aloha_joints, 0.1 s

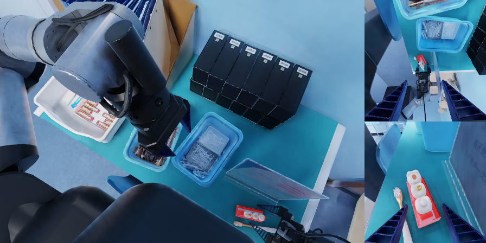R joints -13 -67 44 -71 38 -66 -39, 223 -258 23, 1 87 -50, 100 -1 0, 65. L joints -80 71 -33 -128 116 86 -81, 250 64 368, -1 -37 -93, 100 -4 0, 65. Camera 150 0 867, 27 16 -95, 50 -87 0
[-1.400, 1.243, -0.582, -2.237, 2.022, 1.505, -1.417, 0.63, -0.233, -1.165, 0.766, -1.233, 0.671, -1.159, -0.687, 0.63]

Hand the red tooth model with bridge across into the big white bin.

[-1.400, 1.243, -0.582, -2.237, 2.022, 1.505, -1.417, 0.62, -0.234, -1.162, 0.766, -1.228, 0.672, -1.161, -0.689, 0.58]
